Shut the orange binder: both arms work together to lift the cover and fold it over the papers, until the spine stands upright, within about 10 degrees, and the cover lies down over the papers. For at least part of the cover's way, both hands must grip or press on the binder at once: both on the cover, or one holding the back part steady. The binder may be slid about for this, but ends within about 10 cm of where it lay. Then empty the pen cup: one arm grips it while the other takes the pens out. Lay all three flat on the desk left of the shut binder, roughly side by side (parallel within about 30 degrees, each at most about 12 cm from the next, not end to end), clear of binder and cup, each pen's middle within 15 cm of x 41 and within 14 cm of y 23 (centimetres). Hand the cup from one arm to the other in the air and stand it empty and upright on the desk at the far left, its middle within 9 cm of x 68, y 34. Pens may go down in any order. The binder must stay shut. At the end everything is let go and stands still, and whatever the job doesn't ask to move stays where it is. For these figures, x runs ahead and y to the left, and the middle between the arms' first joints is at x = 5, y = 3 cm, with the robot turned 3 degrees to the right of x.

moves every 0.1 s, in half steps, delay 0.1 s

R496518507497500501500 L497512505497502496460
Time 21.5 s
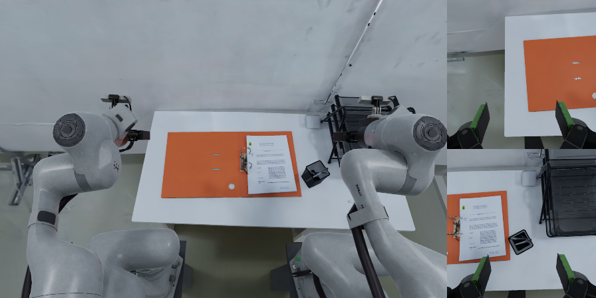C562 R604684362502587550600499497088e587643212 L424687365501587549600500498088e439643215

R491534513495500502500 L493524510495502493460
R480576530487498503500 L485554521488506483462
R470610550482496504500 L478580536482510473480
R460642567477496506500 L472608551478514464500
R452662579471496508500 L469626565474516458500
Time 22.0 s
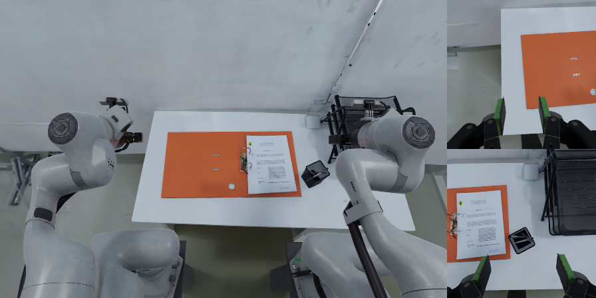C562 R603694364501589545600499499088e588638217 L422694365509590544600492496048e436639219

R447670583470498510500 L466634572471518456500
R446674585468498511500 L460634579468518457500
R446674585468498511500 L457632581469516460500
R450672587469498509500 L452632583468516461500
R452668592469498509500 L450632582467516463500
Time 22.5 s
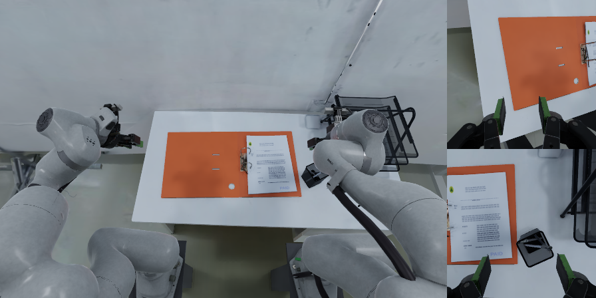C562 R594725374496596529600504502088e592621246 L417718373540588527592462489048e422623247

R452670595469498509500 L449630575466516465500
R469622576479498507500 L455596563474514480500
R470624577479496505500 L452594559476514486500
R482580558487498503500 L466568550483512489500
R476596562486496506500 L466582550481514479500
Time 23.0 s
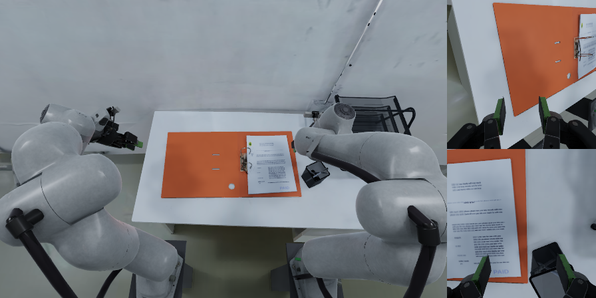C562 R587752385492599512600508502088e590616285 L412738383560580509580441491048e425619293

R471608562486496506500 L456602552478516473500
R468628564483496507500 L447622556473518464500
R469630556487496504500 L443646561471518461500
R471622548492498503500 L444658563468520457500
R478596536 L454650560471518461500
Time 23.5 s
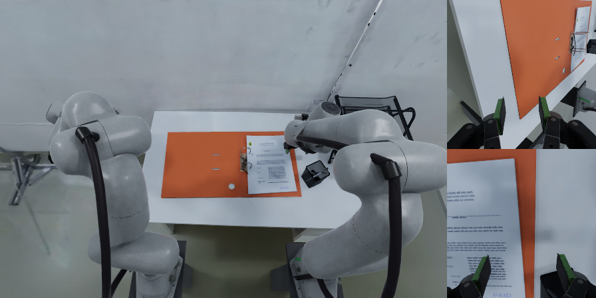C562 R583771392489599501599511502088e586623308 L406755390574567493567426495048e428638330

R482570527 L464632558476518463500
R487542521 L483604547485514472500
R491526518 L498576539489510481500
R494516517 L510550530494504490500
R495516515 L520532523496502494500
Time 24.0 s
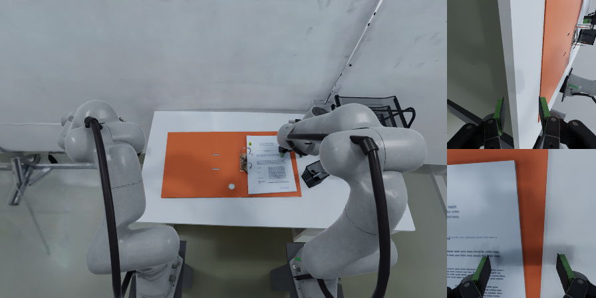C562 R581783394490599499599510502088e584630320 L402780396583551478552415500048e413670350

R496514513 L518516518
R496514513 L515508514
R496512513 L507502513
R497508514 L503500513
R497508514 L501498512
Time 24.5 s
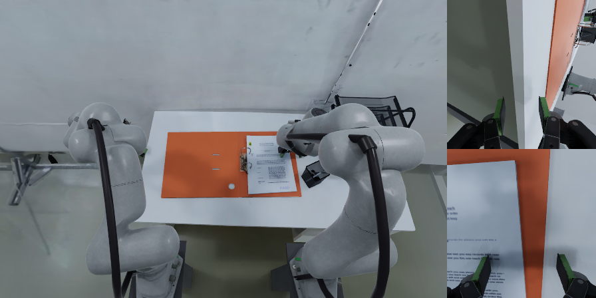C562 R581784394489599500599511502088e584631321 L404784398584549476550414499048e412675351

R497508514 L501498512
R496508512 L501500512
R498508508 L501500512
R499510506 L500500509
R500510504 L498500504
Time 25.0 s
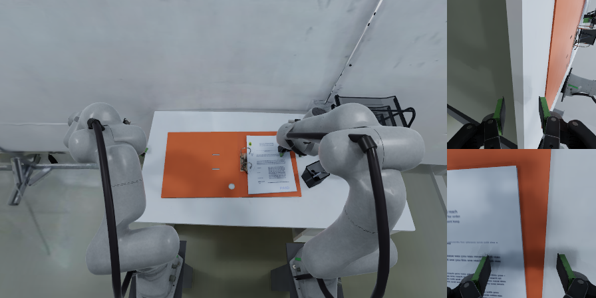C562 R580784395489599501599511502088e584631321 L405784399584549477550414500048e412675351

R500510504
R498510504
R499510502
R499510502
R499510502
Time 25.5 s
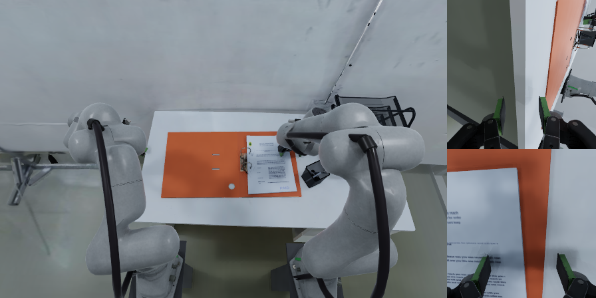C562 R580784395488599501599512502088e584631321 L404784399584549478550414500048e412676351

R499510502
R499510502
R499510502
R499510502
R497502501
R497494501
R488484501
R480474499
R462474496
R445474490
